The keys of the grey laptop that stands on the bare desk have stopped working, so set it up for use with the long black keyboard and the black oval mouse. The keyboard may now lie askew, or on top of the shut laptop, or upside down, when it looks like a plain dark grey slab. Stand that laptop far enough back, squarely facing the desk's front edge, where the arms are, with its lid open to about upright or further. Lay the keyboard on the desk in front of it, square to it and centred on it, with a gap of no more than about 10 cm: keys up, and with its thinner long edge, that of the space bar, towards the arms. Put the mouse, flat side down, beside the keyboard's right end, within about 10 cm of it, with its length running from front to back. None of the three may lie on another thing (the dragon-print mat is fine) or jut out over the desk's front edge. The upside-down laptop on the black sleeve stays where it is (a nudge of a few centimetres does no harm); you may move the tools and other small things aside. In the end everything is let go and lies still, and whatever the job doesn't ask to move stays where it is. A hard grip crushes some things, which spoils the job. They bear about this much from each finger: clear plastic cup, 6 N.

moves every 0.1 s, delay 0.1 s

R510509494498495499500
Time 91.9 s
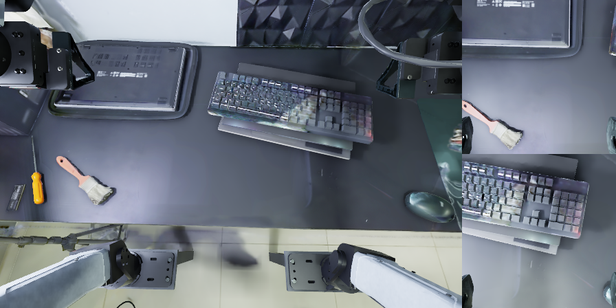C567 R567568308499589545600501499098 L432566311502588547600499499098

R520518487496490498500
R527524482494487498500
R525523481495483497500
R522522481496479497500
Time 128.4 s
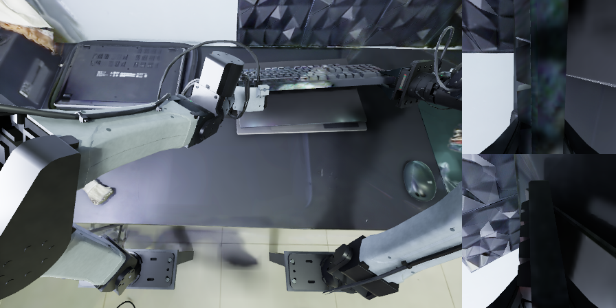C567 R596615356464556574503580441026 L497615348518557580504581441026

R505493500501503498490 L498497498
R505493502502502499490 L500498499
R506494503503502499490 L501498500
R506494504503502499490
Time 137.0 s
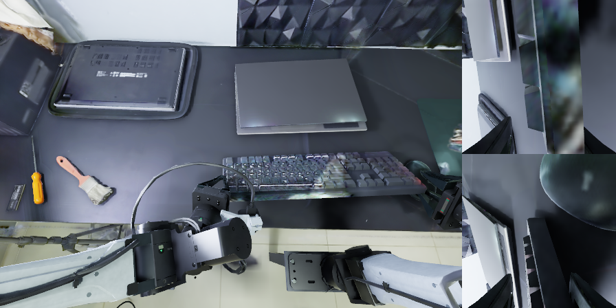C567 R607623287486565575504576435045 L493624284522559578493581441045

R457518502510487513509 L509508499502494491509
R455519503510487514512 L509508500502494490512
R454517504511487514508 L510506502502494490508
R453513505511487514500 L510502503502494490500
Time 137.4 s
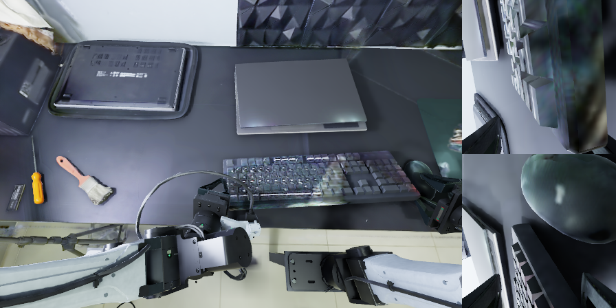C567 R609627285486566574505575434061 L493630282522559578492580441061

R452511506511488514506 L510500504502494490506
R451510508511488515505 L510499504503494490506
R450510507511488516500 L510499504503494490500
R449510507510488517500 L508500504502494491500
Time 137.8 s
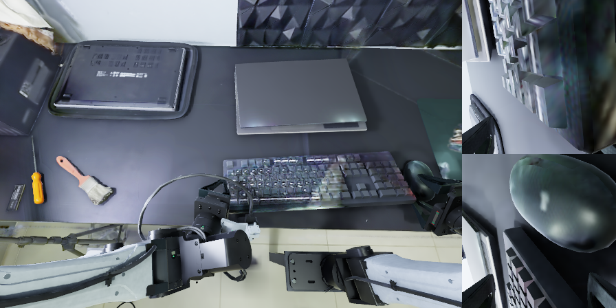C567 R609630285488566574506575435066 L493632282522559578491580441067

R447509507510488518500 L507500505502494492500
R447507507510488518500 L506499505502494492500
R447506507510488518500 L507498505502494492500
R447504508511488518500 L507496505502494492500
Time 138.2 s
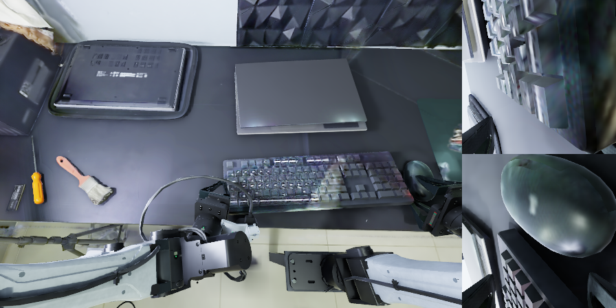C567 R610632284487566574506575434067 L493633282521559578491581441067

R446502508511488518500 L507496504502495492500
R446502508511488518500 L507496504502495492500
R446501508511488518500 L507497504501495492500
R450498507511489517500 L507496503501495492500
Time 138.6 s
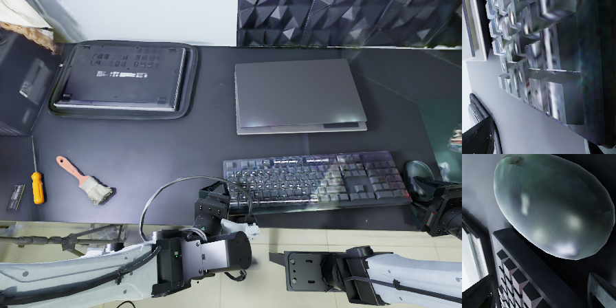C567 R607634284485566574505575434067 L493634282521558579493581442067

R457491508511490514500 L506495503501496493500
R464488507510492512500 L505496502501498496500
R470489506508494511500 L504497501
R475490505507495510500 L505497500
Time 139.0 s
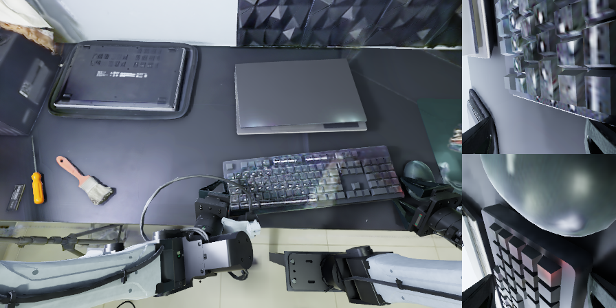C567 R602634285478561576505579438067 L493633283520556580499582443067

R480491503505497509500 L505497500
R483492502504498508500 L505497500
R486493501502499508500 L504498500
R490496500501500506500 L504498500
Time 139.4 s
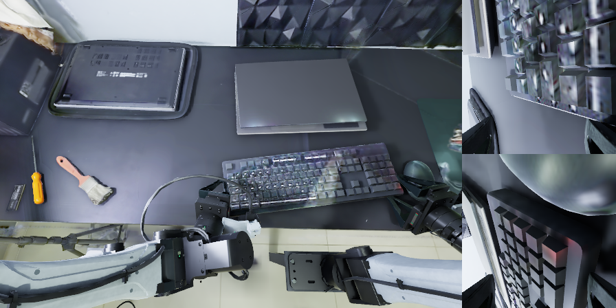C567 R598633286473557578504581442067 L493633283520556580499582443067

R493498500500500504500 L504498499
R497499499 L503498499
L503499499
R502501498 L502499500
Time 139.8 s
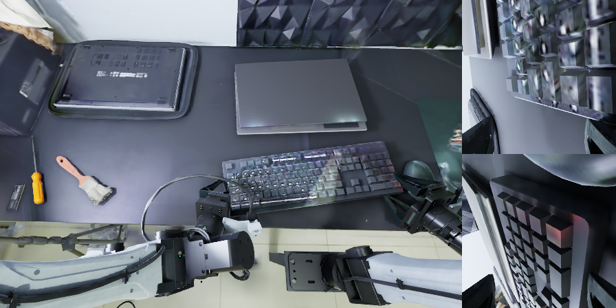C567 R596632286470554579499582443067 L494633283521556580499582443067

R504502499 L502499500
R505502499 L502499500
R505502499 L502499500
R505502499 L502499500
R505502499 L502499500
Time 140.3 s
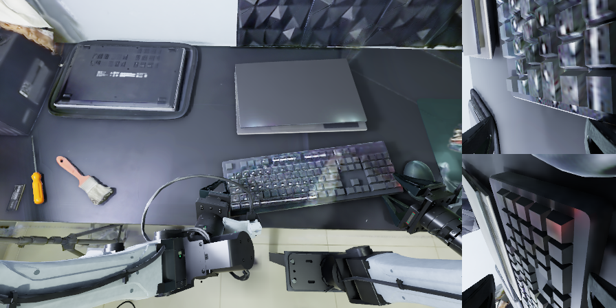C567 R595631286469554578499582443067 L494633283521556580499582443067

R505502499 L502499500
R504502499 L502499499
R503501499 L502499499
R502501499
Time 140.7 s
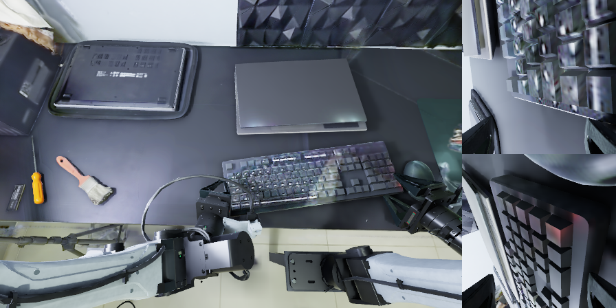C567 R596632286471555578501582443067 L494633283521556580498582443067

hold
hold
hold
hold
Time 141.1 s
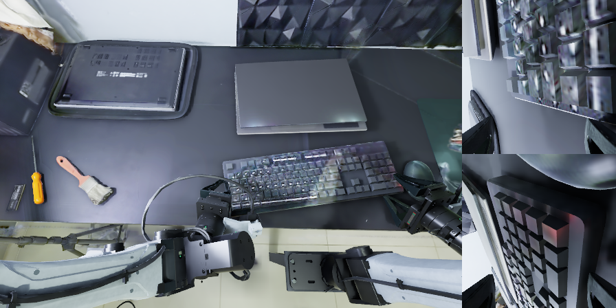C567 R596632286471556578501581442067 L494633283521556580499582443067

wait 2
R499487500498501499508 L494494498
R498476500495501498508 L489487496
R497467503492502497505 L483483496
R496466507491502498500 L477484498500499503500
R496480520488504500505 L472492501499498508500
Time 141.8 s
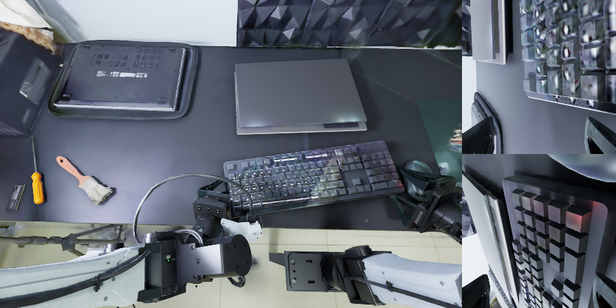C567 R597623287476561575506579438074 L495624282529552580508582443067

R498493531486505501500 L466501504499499513500
R502502539485506500500 L464506506498499515500
R511504543485509497500 L464506508499499515500
R518502545486511493500 L466507508499500516500
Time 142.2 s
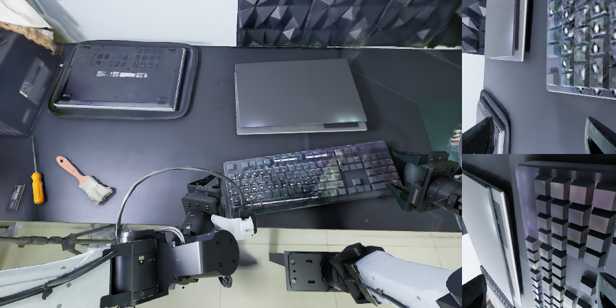C567 R592622298474571565506569427079 L491618283529552581512582443067

R520504547486511493500 L467508507499501517500
R519505535489510494500 L471512505498501517500
R519506535489510494506 L472511504498501516500
R517505537489510493506 L473510504498501515500
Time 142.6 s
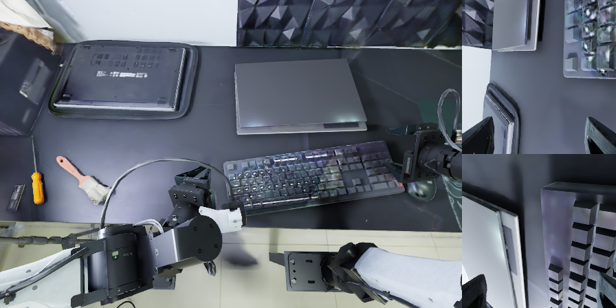C567 R594623310481580556505558419082 L486615286528552581510582444067

R515504546488508492500 L472506506498501514500
R514504537491507493500 L476507504498501513500
R514505535490508493500 L477507504497502514500
R513507535489508493500 L477508504497502514500
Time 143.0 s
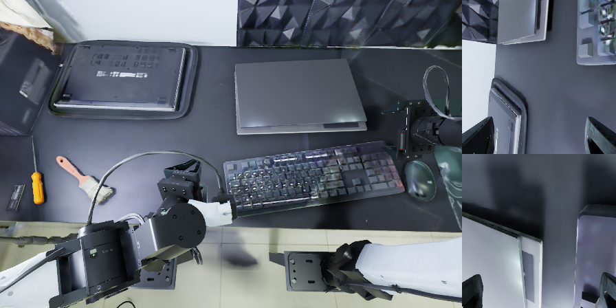C567 R596624322487587548505549413084 L482611288527551581510583445067

R511507543487507493500 L474506506497502513500
R508507531489506495500 L479508502497502512500
R508515518491506496500 L478506503496503512500
R507524508492505497500 L475503505495503512500
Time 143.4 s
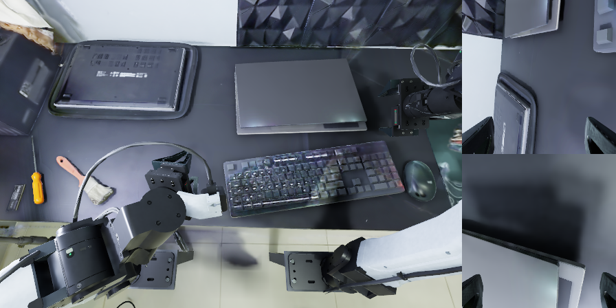C567 R598624334493591541504542409084 L478607291527550582510583446067

R506530505493504497500 L477506505495502512500
R504532505496502497500 L486513498495503512500
R504525505499501497500 L494519493494505512500
R505523503500501497500 L493522493494503511500
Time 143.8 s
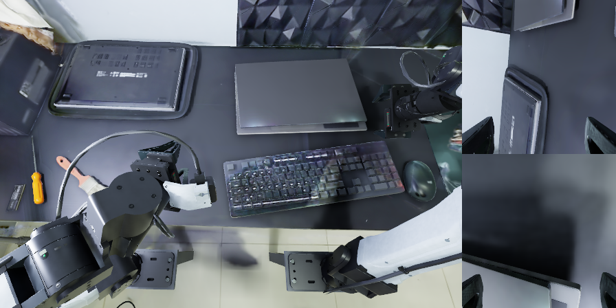C567 R598632334495593536502536407084 L473604293525550583509584446067

R504519500 L492520495495502510500
R503516497 L492519496495501510500
R503512495 L493517496496501509500
R504509495 L494515497496500507500
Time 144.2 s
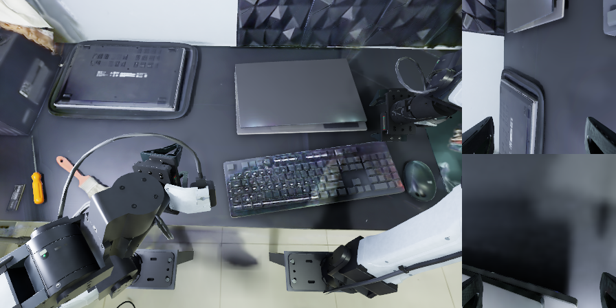C567 R598635333495593536502536407084 L473606292524554581503583444067

R505506495 L495511498498500504500
R504506492 L497507499
R504505488 L498505500
R504505485
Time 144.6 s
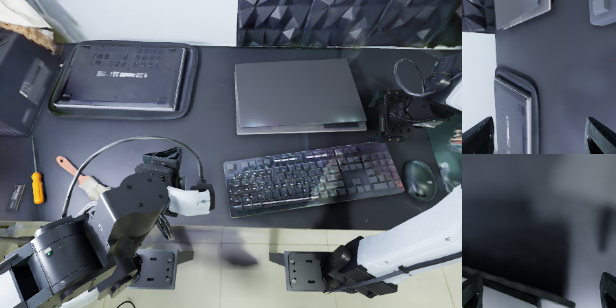C567 R598635334495592538503538408084 L472609292523556579500582442067

R504506481
R505506479497501499500
R505507477496501499500
R505508475495501499500
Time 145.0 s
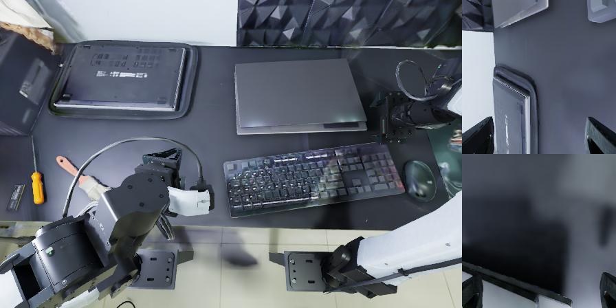C567 R598634332496591541503541409084 L471609292522557579500581442067

R504509477494501499500 L501498500
R504510476494501499500 L501498500
R503511475493501499500
R503512475493501499500
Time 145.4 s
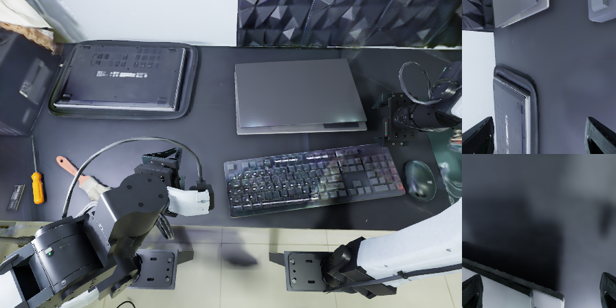C567 R599633331496590543504543410084 L471609292522556580500582442067

R503512474492501500500
R503513473492501500500
R503514473492502500500
R503514474491502500500
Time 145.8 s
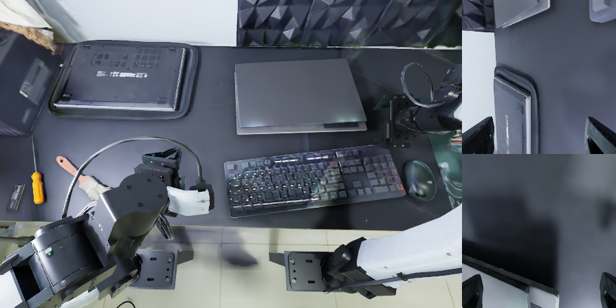C567 R599632329496590544504544410084 L471609292522556580500582442067

R503515476491502500500
R502516477490502500500
R502515477490502500500
R502515477490502500500
R502515477490502500500
R502515477490502500500
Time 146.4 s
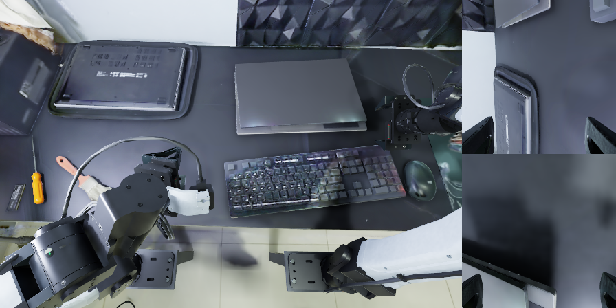C567 R599632329496590544504545411084 L471609292522556580501582442067

R502515478491502500500
R501515480491502500500
R501515482491502501500
R500515483491502501500
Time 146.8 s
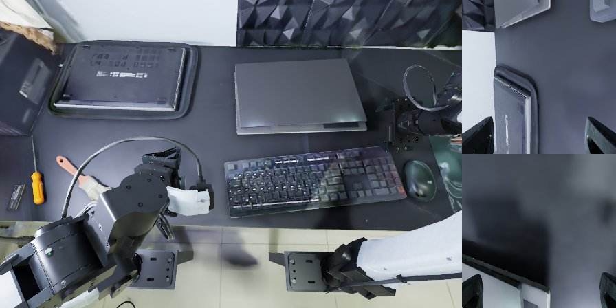C567 R599632328497590544505544410084 L471609292522556580501582442067

R500515483491502501500
R500515484491502501500
R500515484491502501500
R500515484491502501500
R500515484491502501500
R500515484491502501500
R500515484491502501500
R500515484491502501500
R500500500500500500500
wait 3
R499489502502500500500
R498478505505500500500
R489471507510500501500
R478466512515500501500
R464467517521499501500
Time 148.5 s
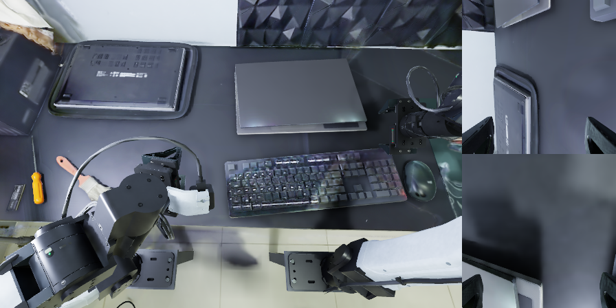C567 R599630324498590544503544410084 L471609292522556580501582442067

R455470522526499502500
R453472529528498502500
R452470535531498502500
R449469536533497503500
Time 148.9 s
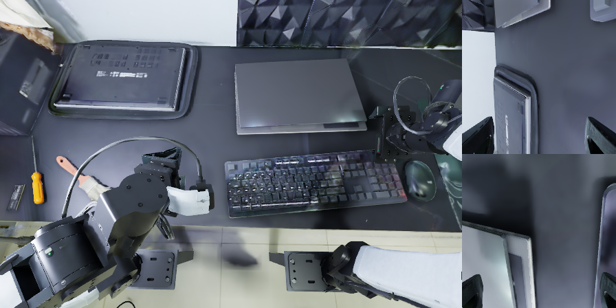C567 R588628320502585553502553415084 L471609292522556580501582442067

R447469536533496505500
R443469535533494506500
R444467533533495506500
R448463531533496506500
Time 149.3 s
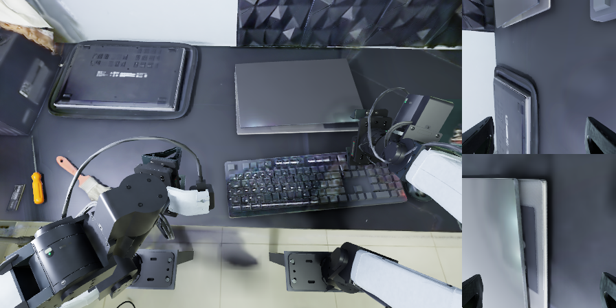C567 R573629322501573568503568427084 L471609292522556580501582442067

R449460530533497505500
R452459530532498505500
R455459528531498505500
R465459526528498506500
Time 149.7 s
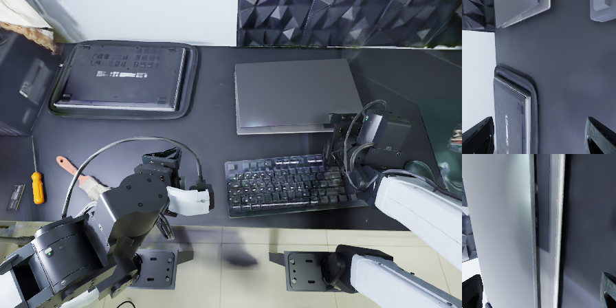C567 R561628323501562579504579438084 L471609292522556580501582442067

R470462525524498506500
R472465525522497506500
R470467525520496505500
R473467523519495505500
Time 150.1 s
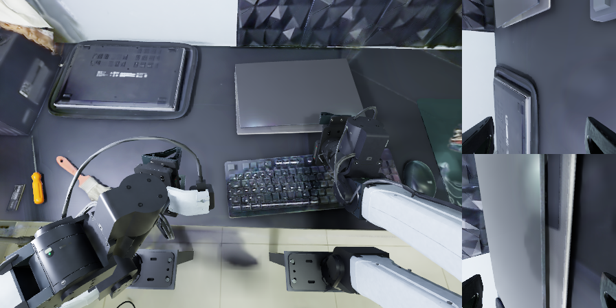C567 R556628324503555583503583445084 L471609292522556580501582442067

R475469521517495505500
R475471520516494506500
R474473520515494506500
R473475519515494506500
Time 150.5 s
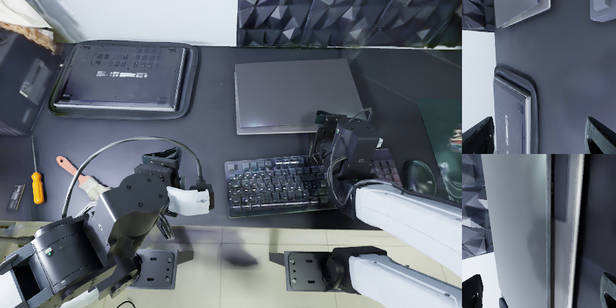C567 R555628325504553585502585447084 L471609292522556580501582442067

R472476518514493506500
R474476517513493506500
R476477515512493506500
R477477515511493506500
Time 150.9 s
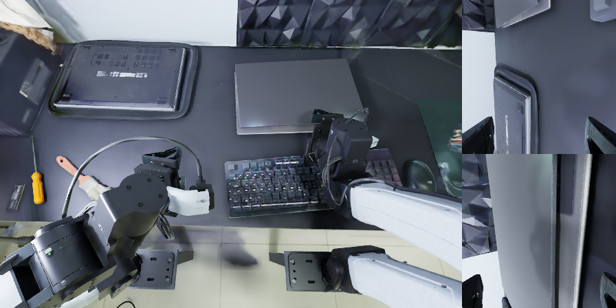C567 R553627326505551586502586449084 L471609292522556580501582442067

R477477515511493506500
R477477515511492506500
R477477515511492506500
R480477514511493505500
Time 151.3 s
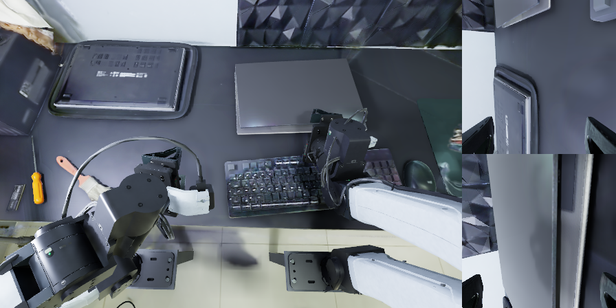C567 R552627326503550586502586450084 L471609292522556580501582442067

R485477513510495505500
R490478512510496504500
R496479512509498502500
R499481510508500501500
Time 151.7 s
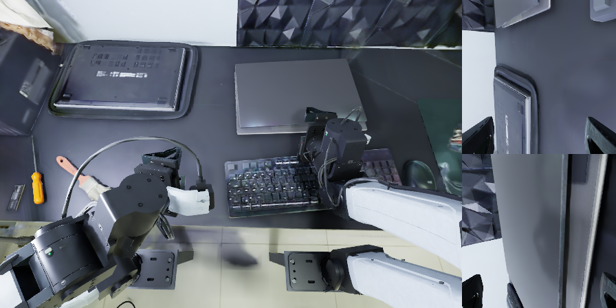C567 R547625328496547588501588453084 L471609292522556580501582442067

R501487507505501500500
R502493503
R502497501
R502499500
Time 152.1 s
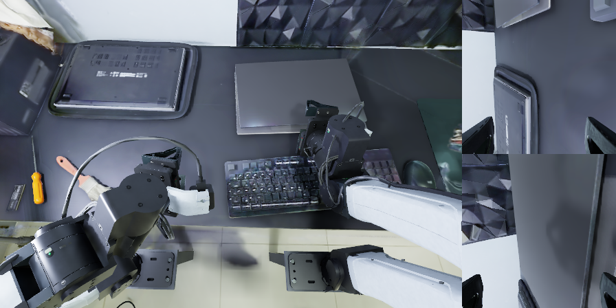C567 R547622330496543590501590457084 L471609292522556580501582442067

R502499500
R502499500
R502499500
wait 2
R501502499
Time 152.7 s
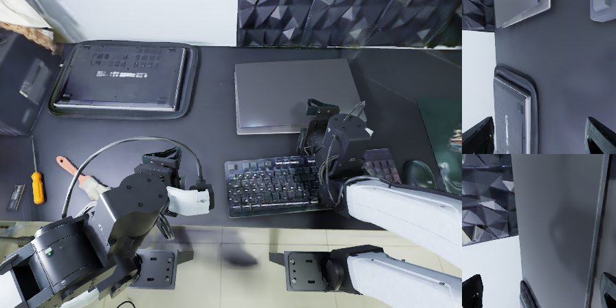C567 R548621330497542591501591458084 L471609292522556580501582442067

R500502499
R500503499
R500502499
R500502499
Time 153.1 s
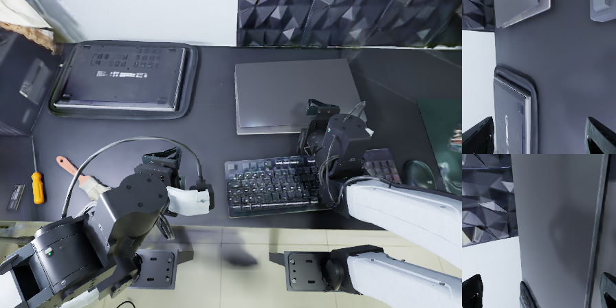C567 R548622330497542590501591458084 L471609292522556580501582442067

hold
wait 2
R500505501
R499509502
R499512503
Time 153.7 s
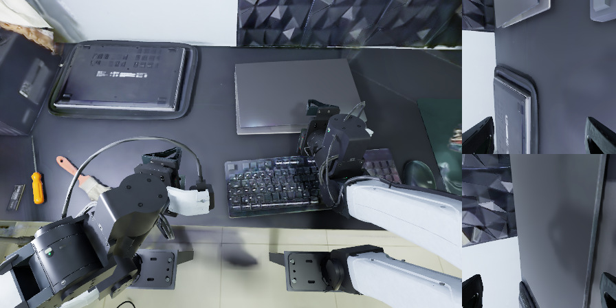C567 R548622330497543590501590457084 L471609292522556580501582442067

R499512503
R499507504
R500504504
R500502505
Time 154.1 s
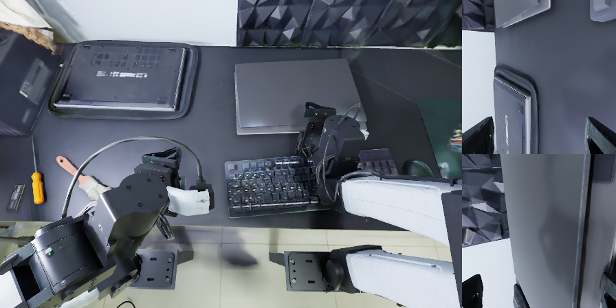C567 R548626331497544590501590456084 L471609292522556580501582442067

R500502506
R500502506
R500502507
R500502507
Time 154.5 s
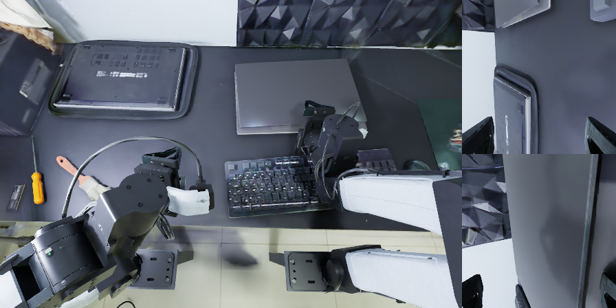C567 R547626332497543590501590457084 L471609292522556580501582442067

R500502508
R500503508
R500503507
R499502507
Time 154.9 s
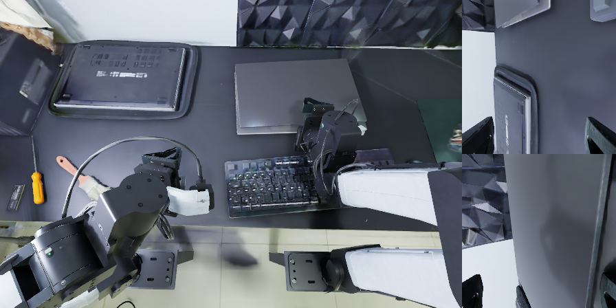C567 R547626334497543590501590457084 L471609292522556580501582442067

R499502507
R500502507
R500503507
R500501507
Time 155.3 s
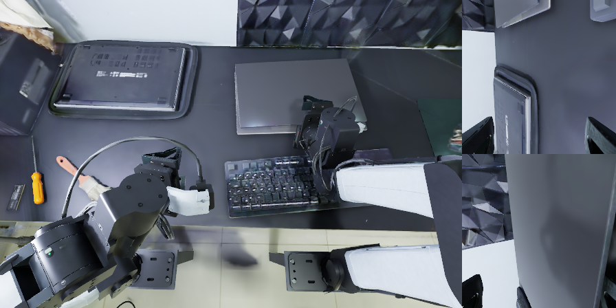C567 R547626336497543590501590457084 L471609292522556580501582442067

R500499508
R500496508
R500493509
R500493508
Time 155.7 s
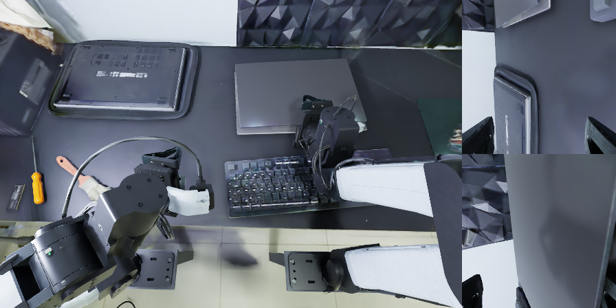C567 R547626336497544590501590456084 L471609292522556580501582442067

R500494508
R500493508
R500493507503499501500
R500493507503499501500
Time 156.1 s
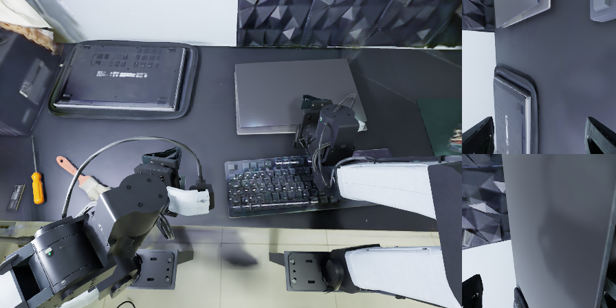C567 R547626336497545589502589455084 L471609292522556580501582442067

R500493507503499501500
R500493507503499501500
R500493507503499501500
R500493508503499501500
R500493507503499501500
R500493507503499501500
R500493507503499501500
R500493507503499501500
R500490508503499501500
R500487509504499501500
R500483510504499501500
R500479511505499501500
R500473512506499501500
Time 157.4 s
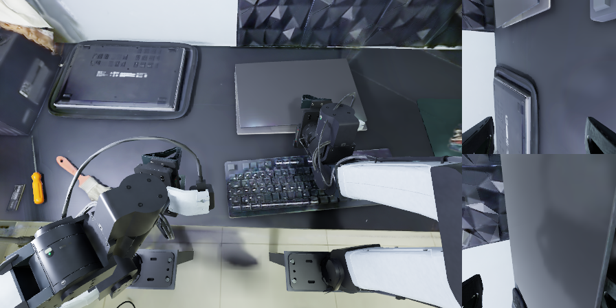C567 R547626336497547588502588453084 L471609292522556580501582442067

R500467513508499501500
R500460516509499501500
R500453518511499502500
R500446522513499502500
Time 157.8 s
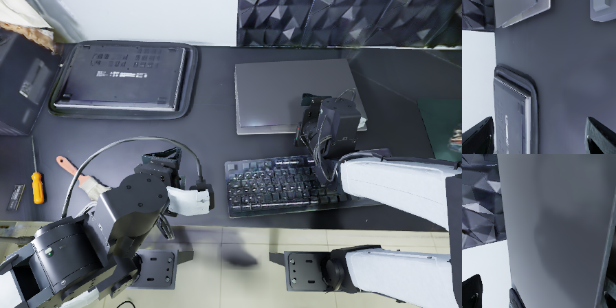C567 R547625337497551586503586449085 L471609292522556580501582442067

R500440526515499502500
R500433531517499502500
R500426537520500502500
R500428536522500502500
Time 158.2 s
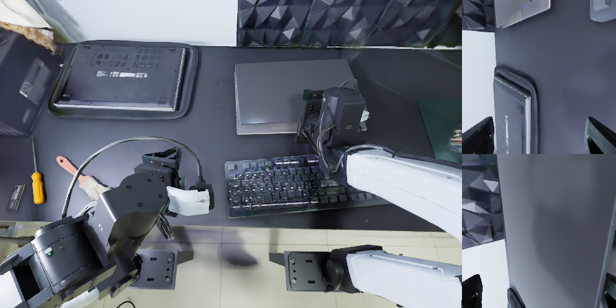C567 R547622337497557582503582443085 L471609292522556580501582442067

R500429534525500502500
R500429533527500502500
R500429533528500502500
R500429533528500502500
